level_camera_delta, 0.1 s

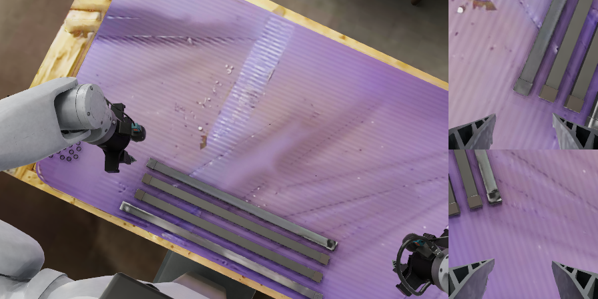R 350 1058 -9, -19 97 18, 69 0 72, 41. L -200 1121 209, 26 96 -10, -3 -10 -99, 41. Camera 1247, 0 98 19, 100 0 0

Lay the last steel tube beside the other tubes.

R500500500500500500501 L453453540508503500501
